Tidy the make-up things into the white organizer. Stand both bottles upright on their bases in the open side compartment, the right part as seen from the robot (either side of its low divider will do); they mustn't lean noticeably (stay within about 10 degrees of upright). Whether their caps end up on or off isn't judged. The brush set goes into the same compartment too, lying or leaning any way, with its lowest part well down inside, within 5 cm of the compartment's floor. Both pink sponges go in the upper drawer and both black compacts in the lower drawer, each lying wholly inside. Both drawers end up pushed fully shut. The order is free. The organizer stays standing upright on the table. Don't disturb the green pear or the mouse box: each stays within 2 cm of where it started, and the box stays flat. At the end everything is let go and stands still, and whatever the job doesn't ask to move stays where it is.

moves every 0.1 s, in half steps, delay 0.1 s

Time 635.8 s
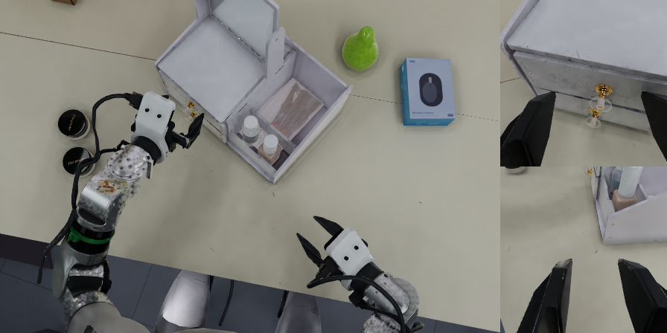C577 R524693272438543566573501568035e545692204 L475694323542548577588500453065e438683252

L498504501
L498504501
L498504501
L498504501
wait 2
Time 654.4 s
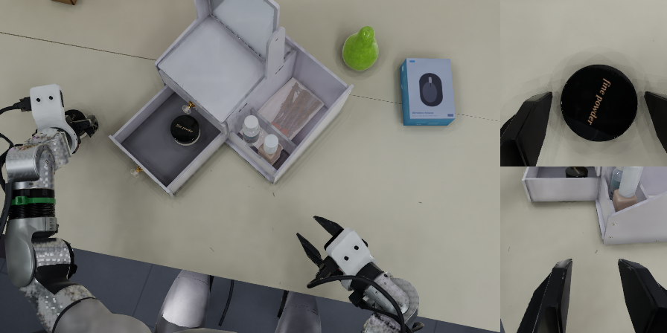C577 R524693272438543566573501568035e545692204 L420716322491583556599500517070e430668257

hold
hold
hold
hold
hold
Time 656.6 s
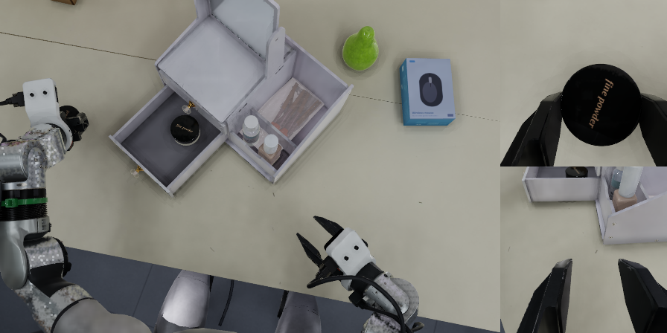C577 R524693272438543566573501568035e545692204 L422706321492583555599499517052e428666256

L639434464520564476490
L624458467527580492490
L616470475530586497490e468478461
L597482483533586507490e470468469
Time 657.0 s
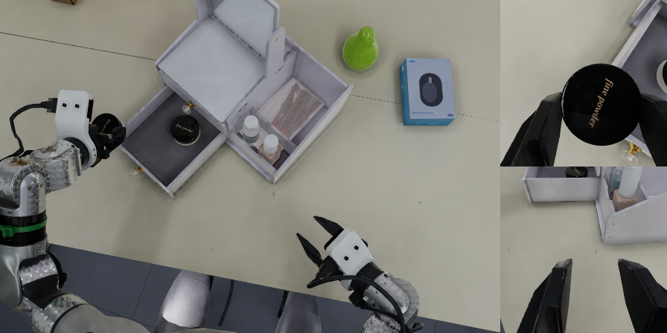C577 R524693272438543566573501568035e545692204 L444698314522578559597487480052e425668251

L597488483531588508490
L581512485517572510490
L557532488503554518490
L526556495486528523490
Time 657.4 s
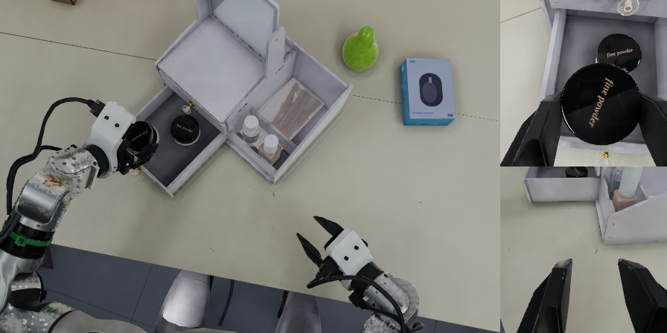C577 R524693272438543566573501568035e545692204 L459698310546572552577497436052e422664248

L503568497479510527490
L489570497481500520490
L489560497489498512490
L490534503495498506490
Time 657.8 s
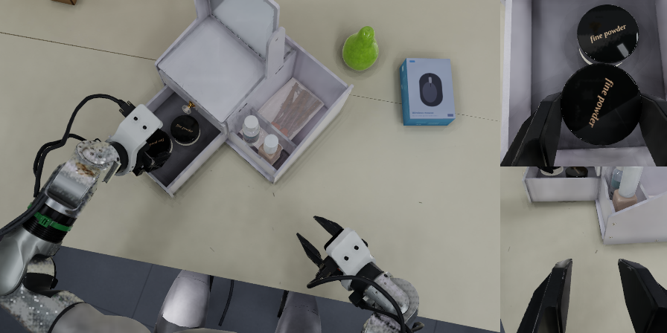C577 R524693272438543566573501568035e545692204 L462709309541582540571499429051e426665253

L496510507
L496498507
L500494506
L500494508
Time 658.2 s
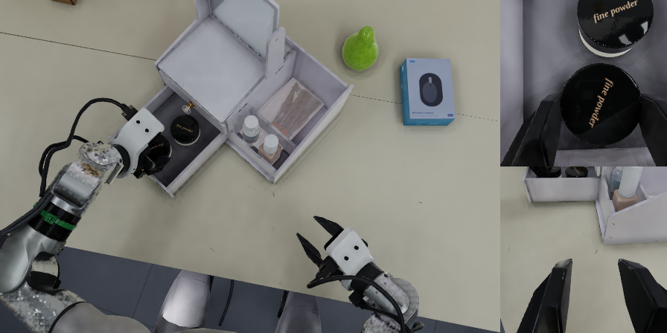C577 R524693272438543566573501568035e545692204 L461712309539584538571499429051e426666254

L500494508
L500494506
L499494504
L499496504
hold
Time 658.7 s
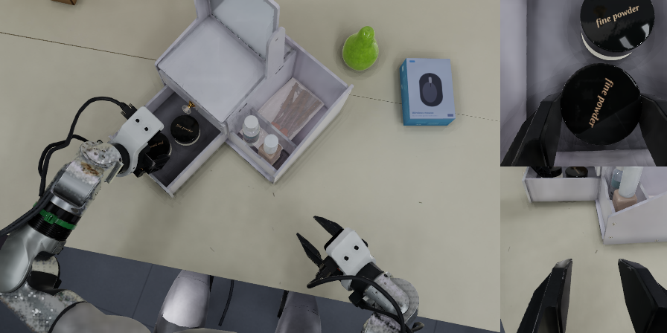C577 R524693272438543566573501568035e545692204 L461712310540583539571499429051e426666254

hold
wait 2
L500500500502500499514
L500500500502500499511
L502500499500500500509
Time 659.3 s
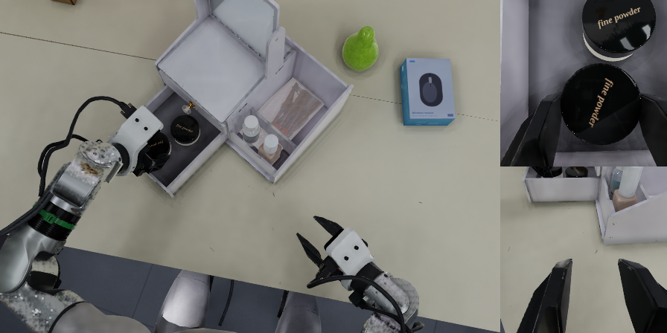C577 R524693272438543566573501568035e545692204 L461712310540583540571500430057e426666254

hold
hold
L499504496
L499472498505500494500
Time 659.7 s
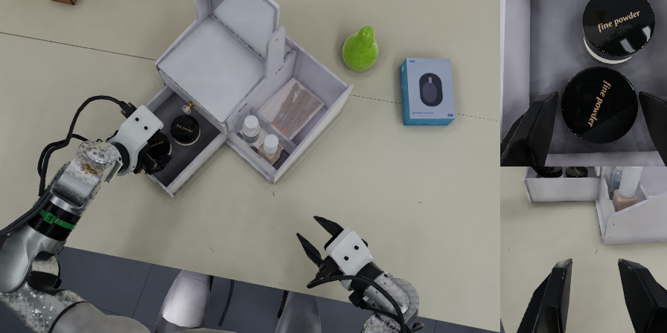C577 R524693272438543566573501568035e545692204 L461711310540582540571500430061e426666253

L501440498511500487500
L498428494524498476500
L498430492534496467500
L489448482535490469500
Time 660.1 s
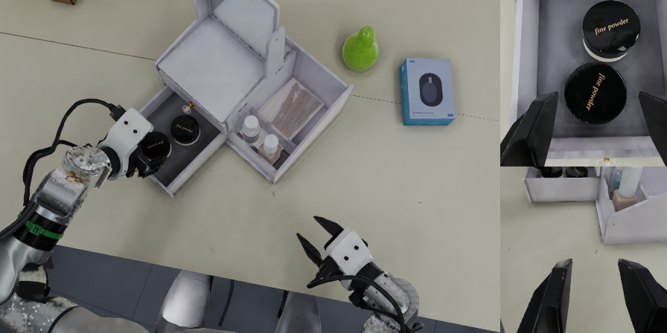C577 R524693272438543566573501568035e545692204 L459706307545578545572499431061e423664248

L481448485538486472500
L466460468539480476500
L451470454540476478500
L452494464544472481500
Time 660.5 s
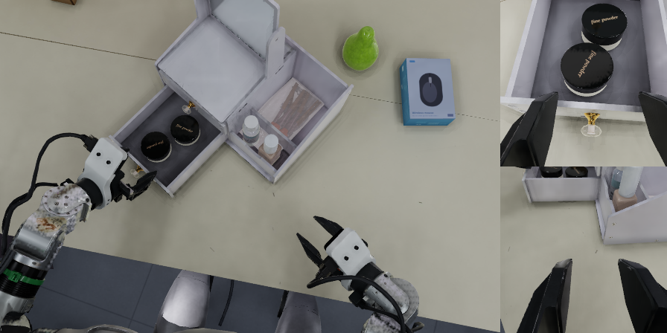C577 R524693272438543566573501568035e545692204 L454704300550562561579496439061e419667231

L464518477546470480500
L500528508536480488500
L526538524517488493500
L551524546
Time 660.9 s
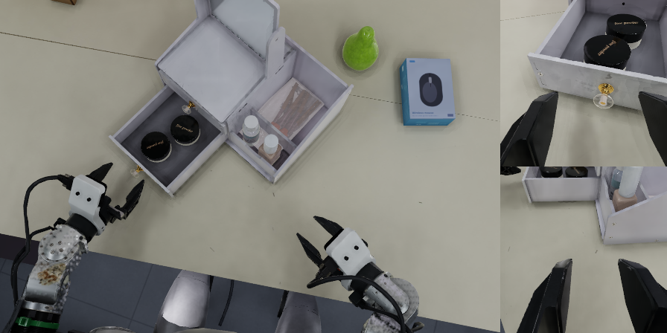C577 R524693272438543566573501568035e545692204 L450706298544539581588499453061e425677217

L561522551
L567516558
L569518559494502502500
L569518559492502502500
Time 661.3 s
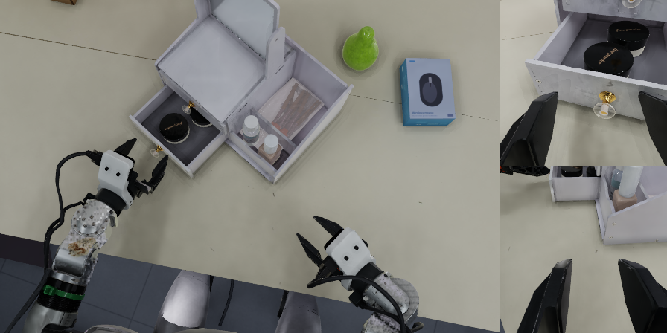C577 R524693272438543566573501568035e545692204 L460706310543536583589500454061e429683228

L569520559492502502500
L559520547492502502500
L548520538494502502500
L536518525
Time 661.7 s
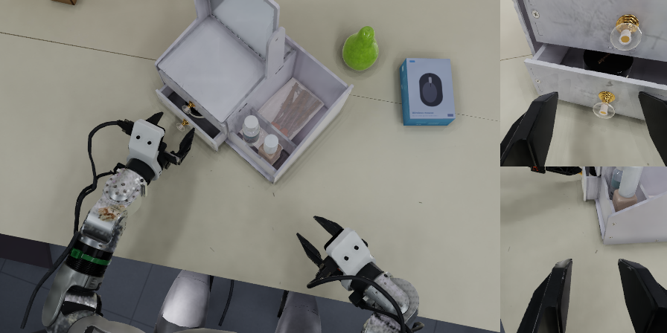C577 R524693272438543566573501568035e545692204 L471707321543537582589500454061e435687241

L530514518
L519512507
L513508501
L510504497
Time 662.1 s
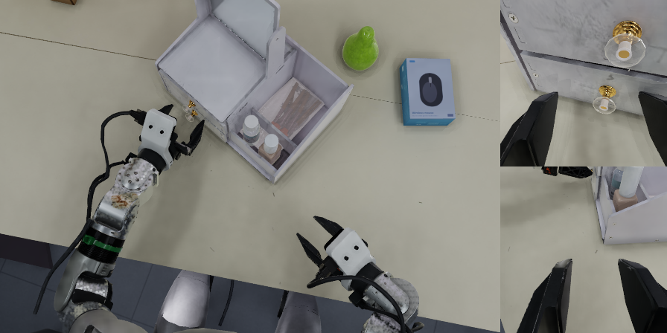C577 R524693272438543566573501568035e545692204 L474709325542539582589500454061e438687245

L510500497
L510500497
L510500497
L508498498
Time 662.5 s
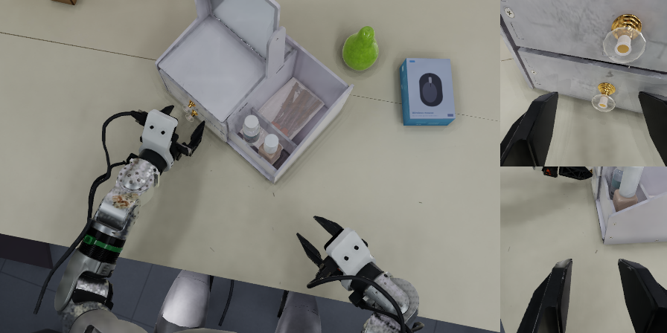C577 R524693272438543566573501568035e545692204 L474709324542539582589500454061e438687245

L506498498
L506498500
L504498501
L504498501
hold
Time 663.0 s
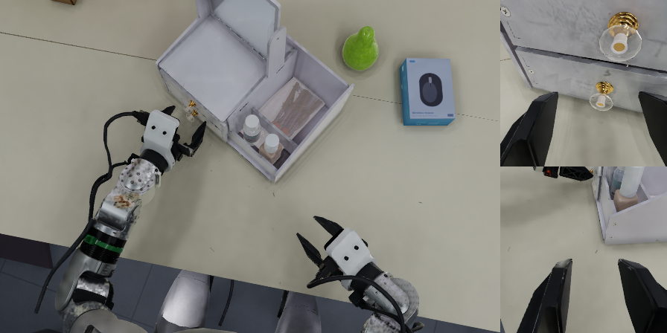C577 R524693272438543566573501568035e545692204 L475709324542539582589500454061e438687245

hold
L477486478
L450472456
L429444464
L425418486
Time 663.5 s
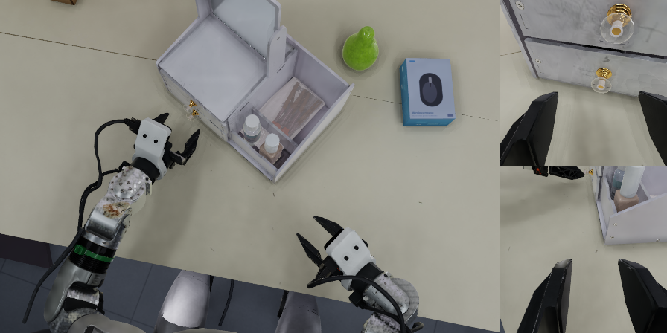C577 R524693272438543566573501568035e545692204 L471707320544539581588500452061e434686241

L438422503
L451446502
L468474503
L477490500
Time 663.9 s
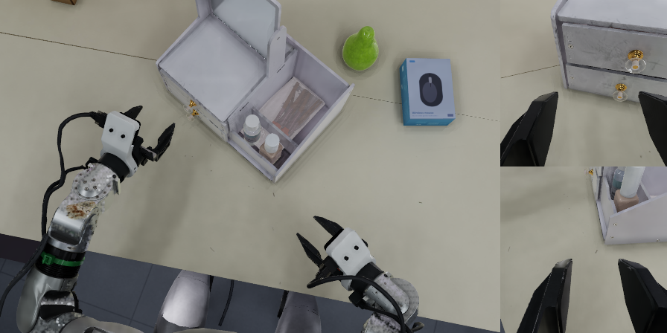C577 R524693272438543566573501568035e545692204 L463695319545538581588499452061e428680240

L485500500499494502500
L485502500499494502500
L485504500497496503500
L485506500
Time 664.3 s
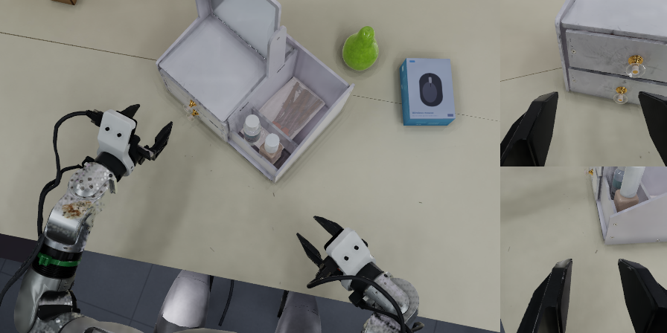C577 R524693272438543566573501568035e545692204 L462694319545537581588499452061e428680240

L488504501
L490502501
L494502500
hold
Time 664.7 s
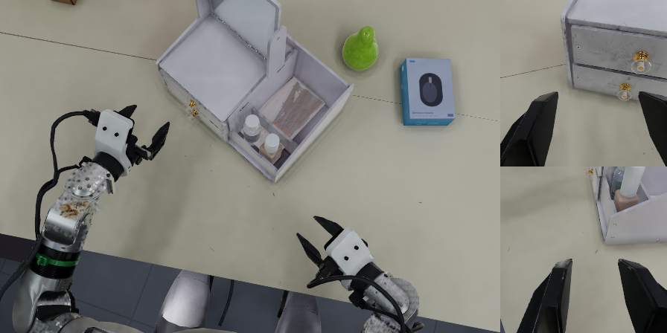C577 R524693272438543566573501568035e545692204 L461694319544539581588499453061e427679240

hold
hold
hold
hold
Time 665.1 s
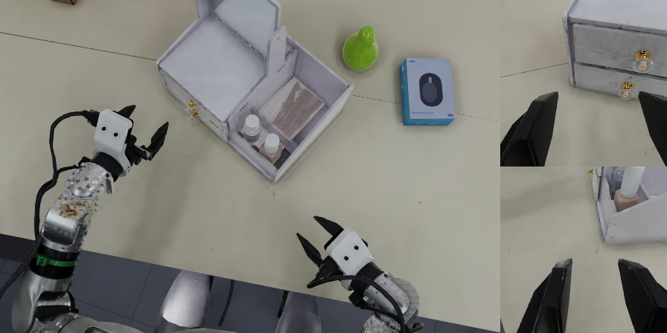C577 R524693272438543566573501568035e545692204 L460694319543539581588499453061e427679240

hold
hold
hold
hold
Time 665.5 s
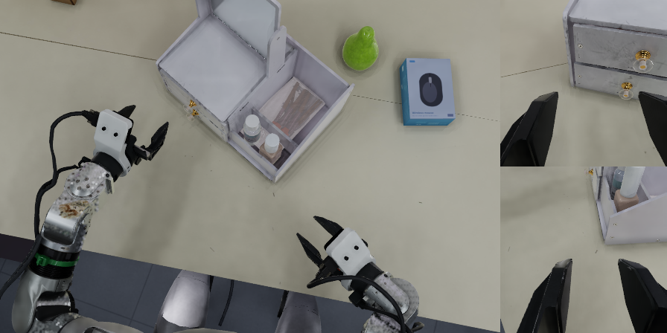C577 R524693272438543566573501568035e545692204 L460694319543539581588499453061e427679240

hold
hold
hold
hold
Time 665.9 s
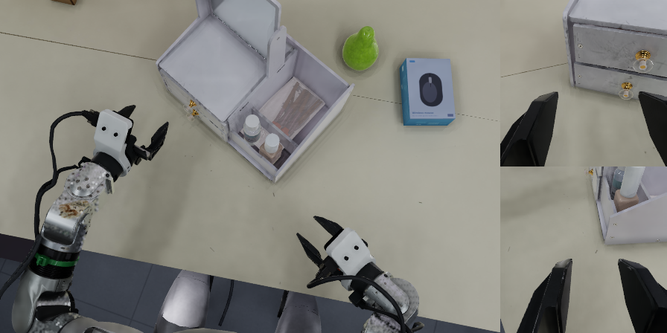C577 R524693272438543566573501568035e545692204 L460694319543539581588499453061e427679240

done
